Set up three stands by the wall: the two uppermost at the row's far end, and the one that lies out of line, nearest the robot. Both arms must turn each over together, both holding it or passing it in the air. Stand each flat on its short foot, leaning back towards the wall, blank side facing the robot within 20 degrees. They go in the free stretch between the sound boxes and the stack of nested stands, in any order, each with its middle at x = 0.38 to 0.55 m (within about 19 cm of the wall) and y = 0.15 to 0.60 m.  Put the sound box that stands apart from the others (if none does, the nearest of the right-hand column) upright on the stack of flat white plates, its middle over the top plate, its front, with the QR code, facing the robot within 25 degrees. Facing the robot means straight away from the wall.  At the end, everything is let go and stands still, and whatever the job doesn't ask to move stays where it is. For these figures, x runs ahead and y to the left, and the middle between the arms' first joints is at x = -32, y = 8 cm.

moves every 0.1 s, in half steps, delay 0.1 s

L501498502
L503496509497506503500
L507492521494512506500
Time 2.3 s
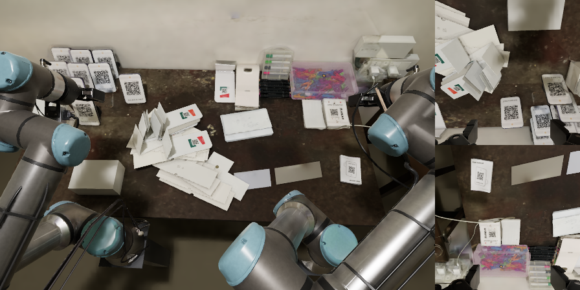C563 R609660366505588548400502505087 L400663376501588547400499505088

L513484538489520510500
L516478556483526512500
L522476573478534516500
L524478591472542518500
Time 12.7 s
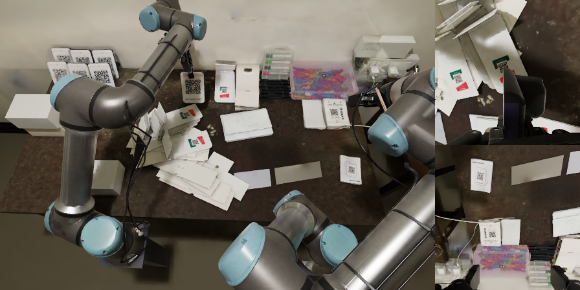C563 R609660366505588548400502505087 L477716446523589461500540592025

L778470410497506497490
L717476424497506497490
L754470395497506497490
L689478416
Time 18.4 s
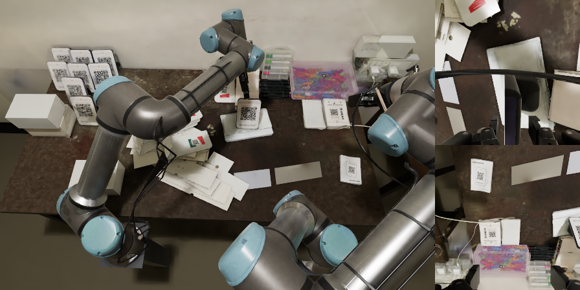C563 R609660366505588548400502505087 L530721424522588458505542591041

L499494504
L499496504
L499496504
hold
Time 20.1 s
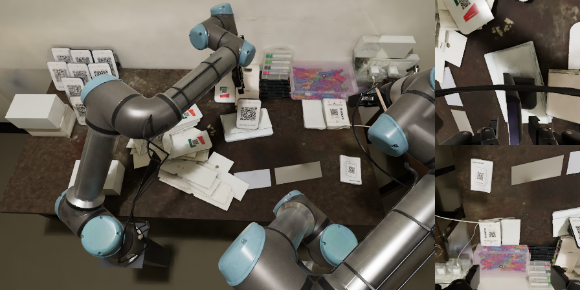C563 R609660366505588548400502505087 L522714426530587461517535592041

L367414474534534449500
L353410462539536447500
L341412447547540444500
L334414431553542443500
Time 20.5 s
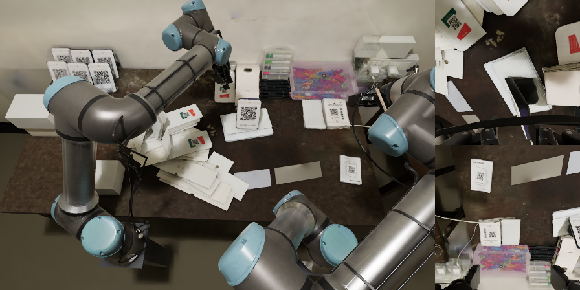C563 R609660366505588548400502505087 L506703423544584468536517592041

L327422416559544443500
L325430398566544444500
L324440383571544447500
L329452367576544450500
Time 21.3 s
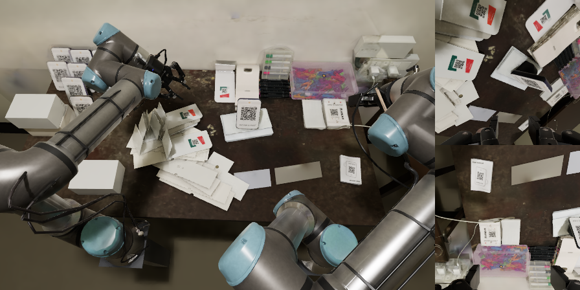C563 R609660366505588548400502505087 L466689397571570492559448562041

L382516335584534472500
L398524340578530476500
L412532348573528480500
L426536360568524484500
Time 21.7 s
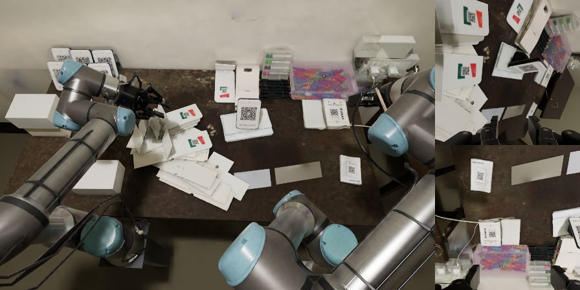C563 R609660366505588548400502505087 L453690380577563503558427536041

L440536375561522488500
L452536392552518491500
L465530413542514494500
L477524436530510496500
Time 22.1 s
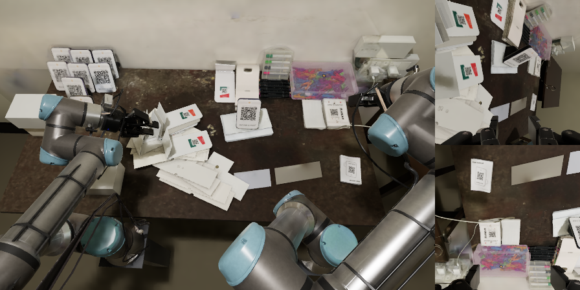C563 R609660366505588548400502505087 L445693365582557512556418510041

L486518458520506498500
L492512475512504498500
L495508485
L497506491
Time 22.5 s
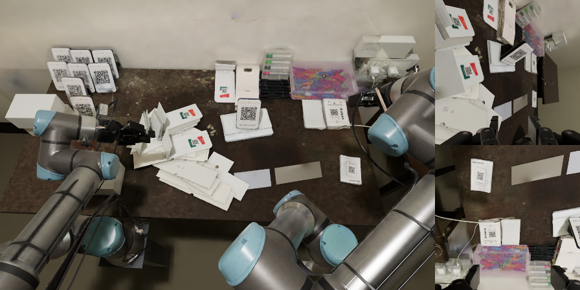C563 R609660366505588548400502505087 L443696359583554515555416499041

L500504494
L501504496
L501504496
hold
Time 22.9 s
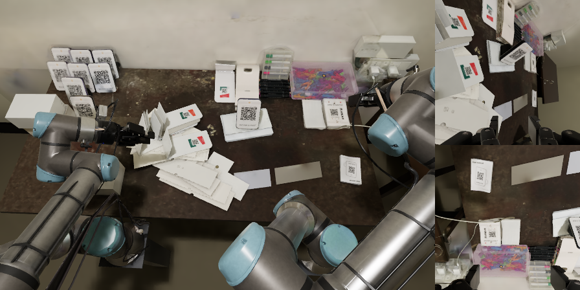C563 R609660366505588548400502505087 L443696358583554515555416498041

hold
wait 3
R497500505
R487502519499496504500
R470504544497492511500
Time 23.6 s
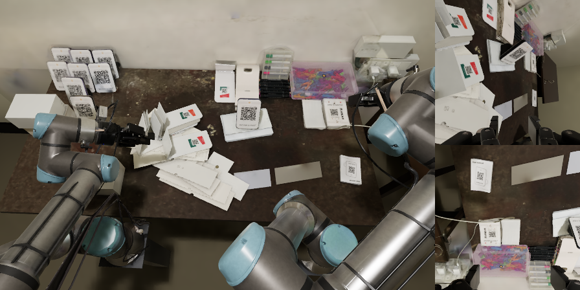C563 R609660366505588548400502505087 L443696358583554515555416498041

R448510572496488518500
R418516603493484523500
R383528631489478529500
R342544653484474535500
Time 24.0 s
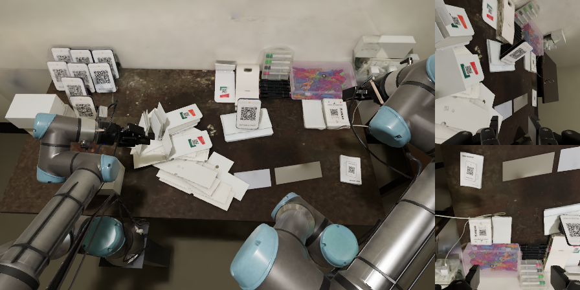C563 R602661375495589546400495500087 L443696358583554515555416498041

R298562666478472537500
R330554630480478530500
R292570630476476529500
R250590623471474528500
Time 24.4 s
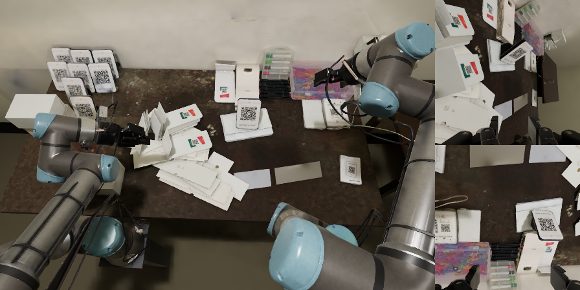C563 R581667393478590537402480490087 L443696358583554515555416499041

R291576594476478523500
R241600588470476523500
R302578557477482514500
R246604548471478514500
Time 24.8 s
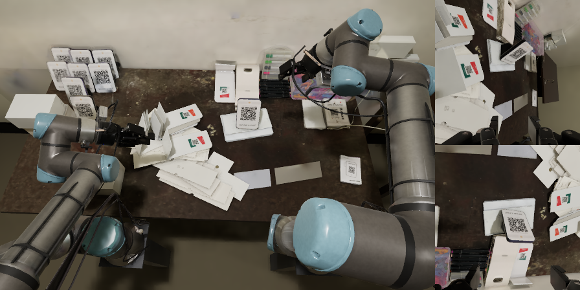C563 R557676404467591526406470484087 L443696358583554515555416499041

R304582531478484509500
R242610516470480510500
R300588505477486508500
R242618484471482508500
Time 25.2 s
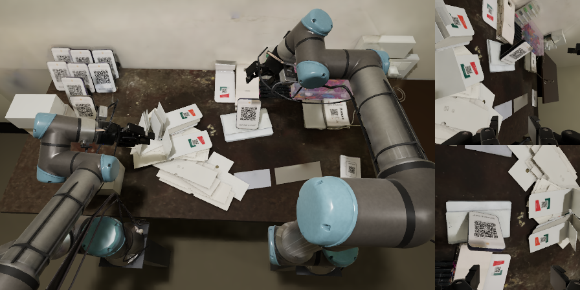C563 R530687409461591513409464481087 L443696358583554515555416498041

R302592481478486505500
R252622456472482503500
R310594460479486501500
R269620431475484500500
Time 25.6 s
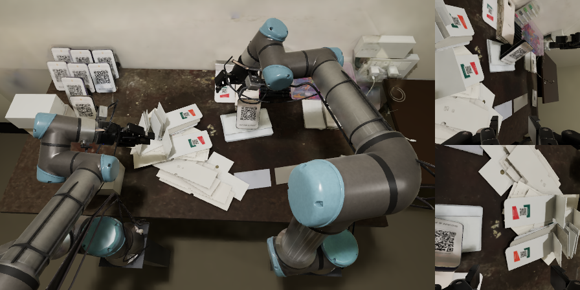C563 R504700407458591501411459479087 L443696358583554515555416498041

R323592443480488498500
R293614417476486497500
R282626395475484496500
R325604410480488496500
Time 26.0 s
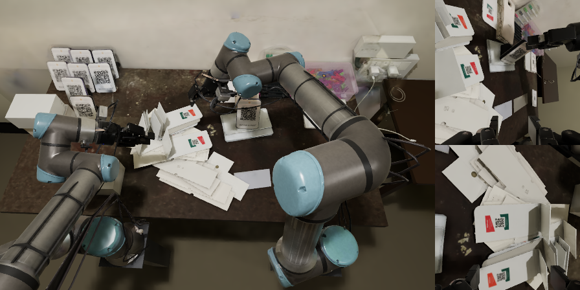C563 R476714398459591488412458477087 L443696358583554515555416498041

R328606401479488494500
R353596405484488495500
R383578419486490496500
R417556441491494497500
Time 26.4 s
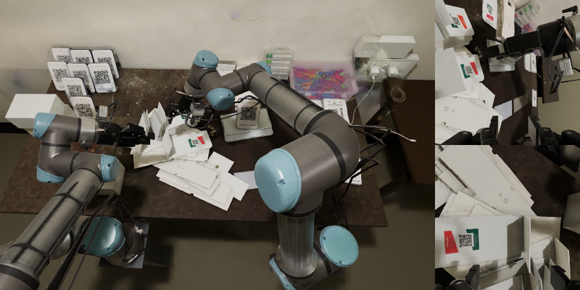C563 R456727386462590479413458476087 L443696358583554515555416498041

R450534464493496498500
R475518481
R487510492
R494504496
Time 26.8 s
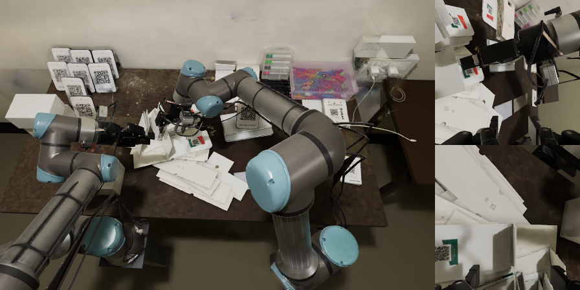C563 R451731382463590476413458476087 L443696358583554515555416498041

R497502497
hold
hold
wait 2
R500504500502500499478
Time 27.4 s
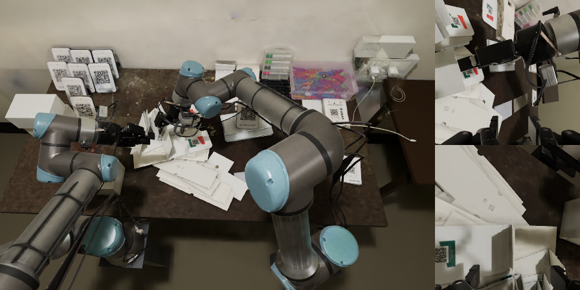C563 R450731382463590475413458476087 L443696358583554515555416498041

R497506499500500500478
R497510499500500500460
R497512497500500500460
R497514497500500500460
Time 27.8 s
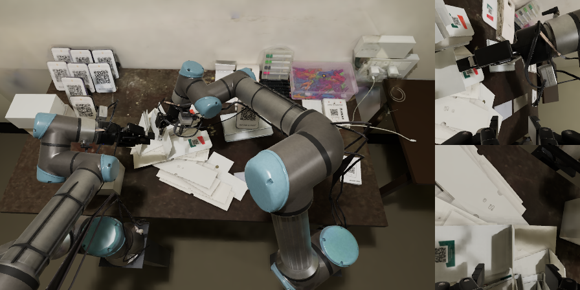C563 R450731382463590476413458476071 L443696358583554515555416498041

R494514496500500500460
R494518494500500500462
R491522492500500500470
R491526492500500500476
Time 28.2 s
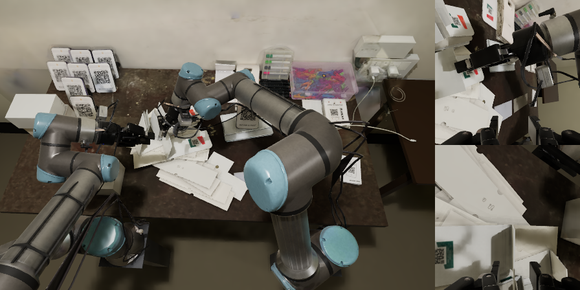C563 R449733381463590476413458476035 L443696358583554515555416498041

R491526492500500500487
R492524494
R492522494
R494516496
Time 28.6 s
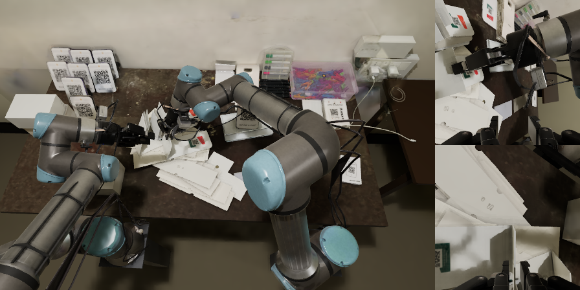C563 R448736380463590476413458476017 L443696358583554515555416498041

R497510497
R497506499500500500483
R499504498500500500483
R500502500500500500483
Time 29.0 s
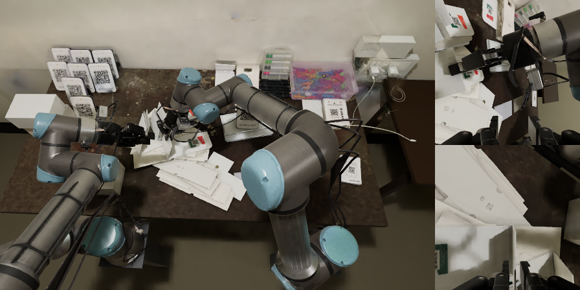C563 R447737380463590476413458476017 L443696358583554515555416498041

hold
R500500500500500500493
hold
hold
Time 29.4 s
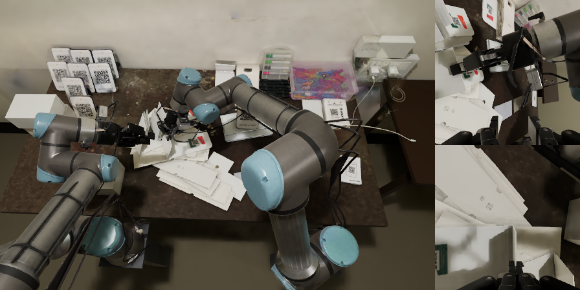C563 R447738380463590476413458476002 L443696358583554515555416498041

hold
R507492502
R513486506
R518478509
R523470511
R523466513500508500497
R524464515498514501497
R525462513494526502497
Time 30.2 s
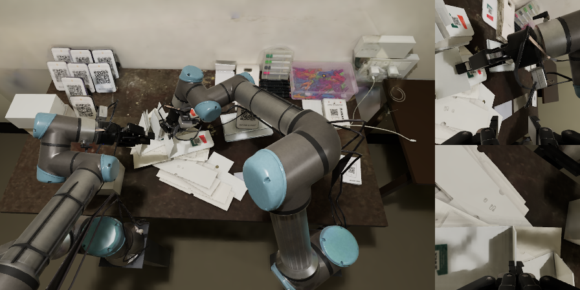C563 R450735381463590475412458477002 L443696358583554515555416498041

R527464510490536501497
R527462510486546503497
R525462511484554503497
R525462511482558504497
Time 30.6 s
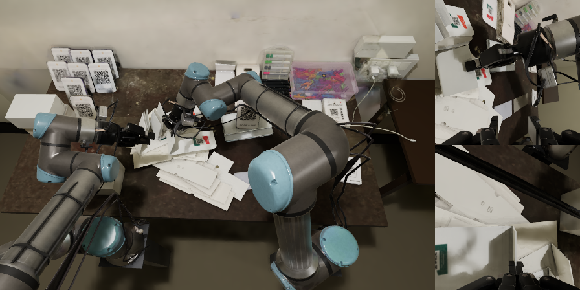C563 R453731382459588478410457493002 L443696358583554515555416498041

R524462509482562504497
R526462508482562502497
R526464508482562502497
R528464508482562502497
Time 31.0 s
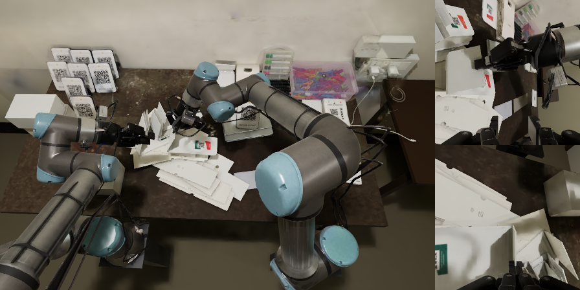C563 R456727383454587481412456516002 L443696358583554515555416498041

R528464510482562504497
R528464510482562504497
R528466510482564504497
R528466508482564504497
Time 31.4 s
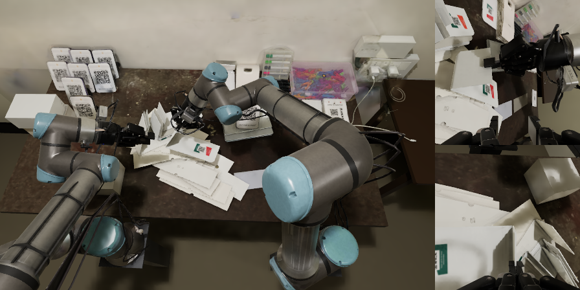C563 R459723384448585488421458544002 L443696358583554515555416498041

R530466507482564502497
R530466507482564502497
R532466508482562502497
R532468508482562504497
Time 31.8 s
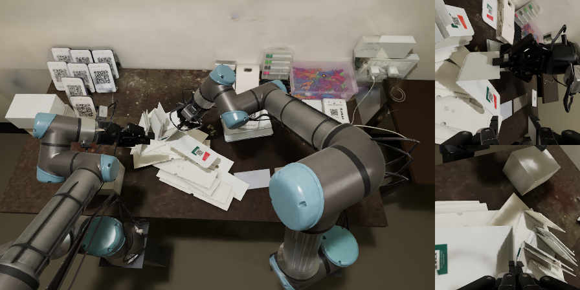C563 R462720385446584495434461564002 L443696358583554515555416498041

R532468508482562504497
R532468508482564504497
R532468508482564504497
R532468508482564502497
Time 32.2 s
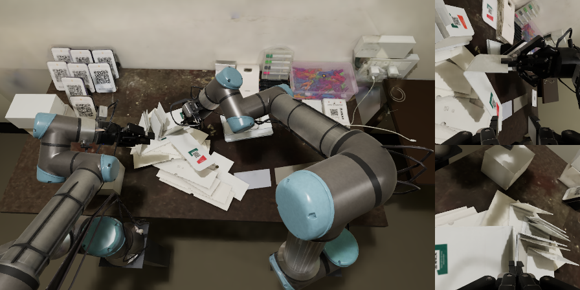C563 R466716386445583504456467584002 L443696358583554515555416498041

R532468508482564502497
R532466508482564502497
R532466508482564504497
R532466508482562504497
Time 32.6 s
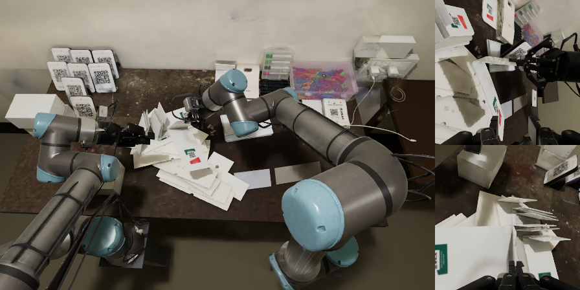C563 R470713386446583512480474595002 L443696358583554515555416498041

R532468508482562504497
R532468508482562504497
R532468506482564504497
R532468506482564502497
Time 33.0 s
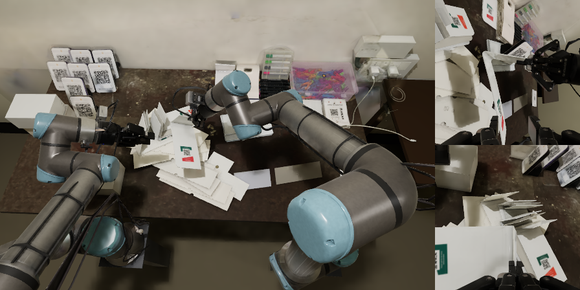C563 R474710387449584519506482598002 L443696358583554515555416498041

R532468506482564502497
R532468506482564502497
R532468506482562502497
R531468504482562504497
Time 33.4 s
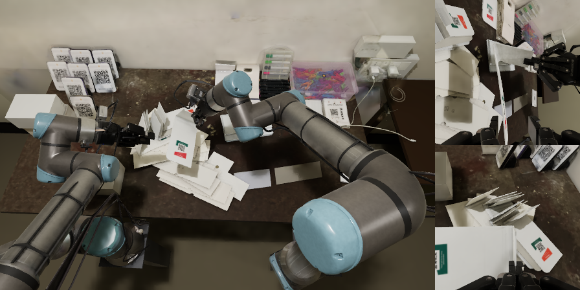C563 R477706388454585525532490594002 L443696358583554515555416498041

R532466506482562504497
R525474504486548503497
R516480503492534503497
R509486501496520501497
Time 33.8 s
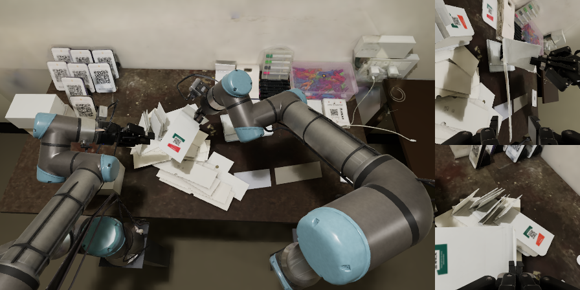C563 R481703389460587529553496585002 L443696358583554515555416498041

R504490501498510501497
R503492501
R503494501
R500494500
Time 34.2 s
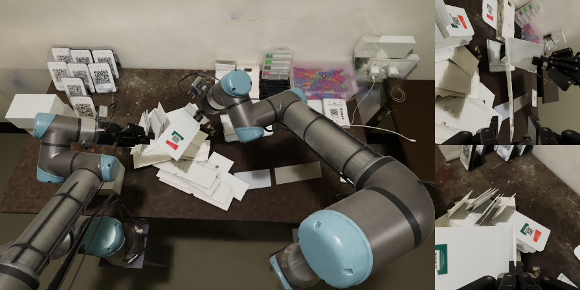C563 R481703389461587530556497583002 L443696358583554515555416498041

R500496500
hold
hold
hold
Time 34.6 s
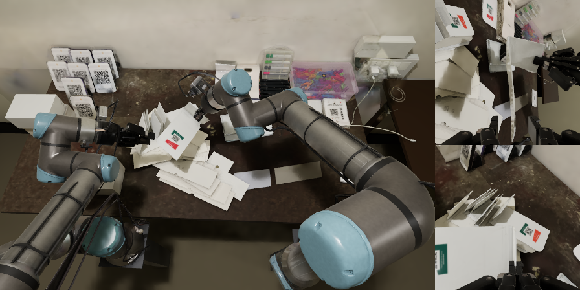C563 R481702389461587530556497582002 L443696358583554515555416498041

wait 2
R491496499
R482492497
R475488496
R470488493
R468486494
R466484494
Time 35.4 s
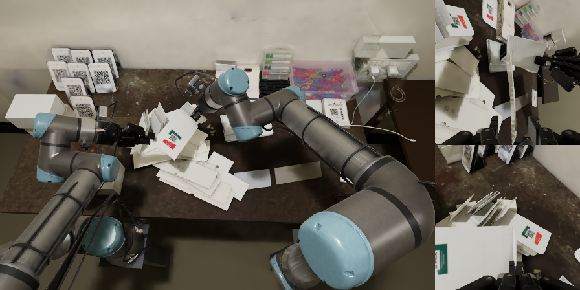C563 R478700388461587530556497583002 L443696358583554515555416498041

R466482494 L500500500500500500486
R466482494 L500500500500500500486
R466482494 L500500500500500500486
R466482494
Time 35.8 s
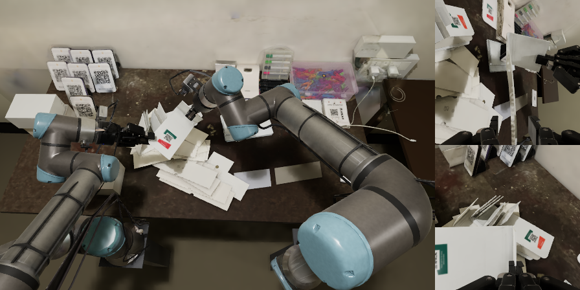C563 R475698387461587530556497583002 L443696358583554515555416498036

R475486496 L500500500500500500469
R482492497 L501500502500500500473
R489496499 L501500502500500500473
R496500499 L501500502500500500473
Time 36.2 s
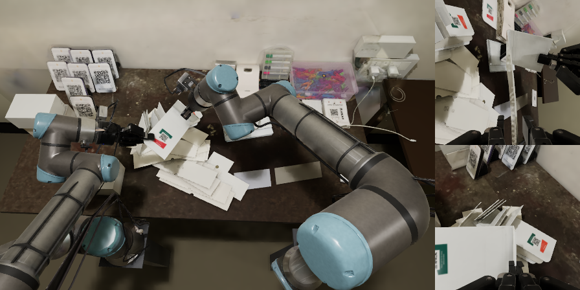C563 R471696387461587530556497583002 L443696358583554515555416498015

L501500502500500500486
hold
hold
hold
R499500498500500500515
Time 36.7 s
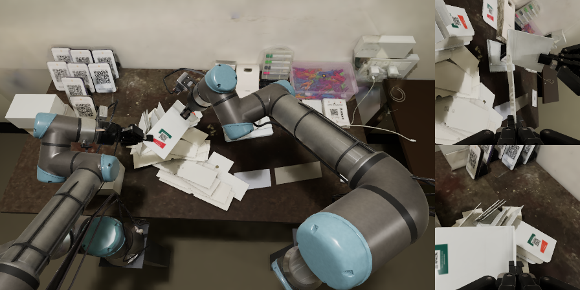C563 R471696387461587530556497582002 L443696358583554515555416499003

R499500498500500500515
R499500498500500500515
R499500498500500500515
R504492499500500500507
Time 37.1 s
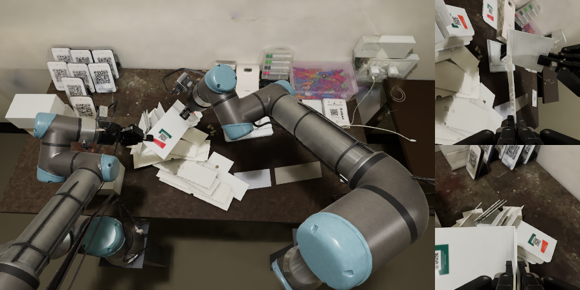C563 R471696387461587530556497583013 L443696358583554515555416499003

R507486496
R511478494
R513472494
R511474496
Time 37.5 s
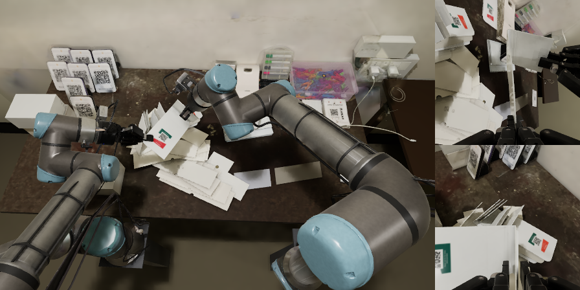C563 R471695386461587530556497583017 L443696358583554515555416499003

R511470496 L500492500
R509466497 L499486498
R509462497 L499480498
R509458497 L499476498
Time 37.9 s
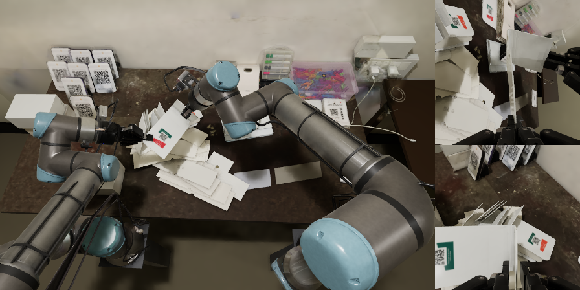C563 R472692385461587530556497583017 L443696358583554515555416499003

R509454497 L499472498
R509454497 L499472498
R508462497 L500478500
R506474498 L500486500
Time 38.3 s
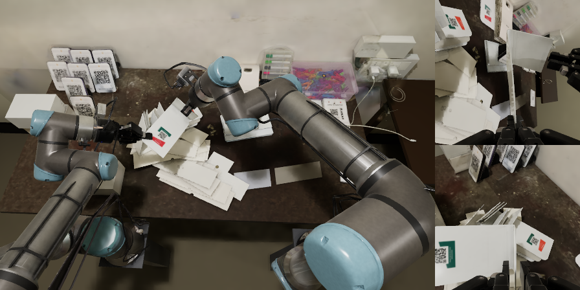C563 R473687384461587530556497583017 L443692358583554515555416499003

R504484499 L500492500
R503490501
R503494501
R503494501
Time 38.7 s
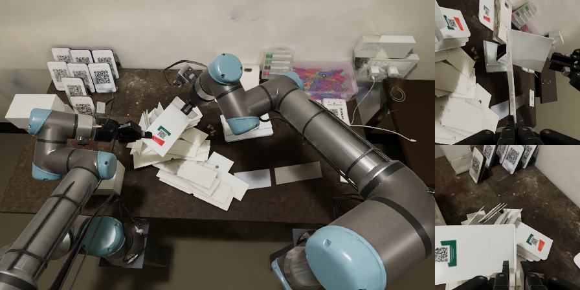C563 R474685384461587530556497583017 L443691358583554515555416498003

R503496501
hold
hold
hold
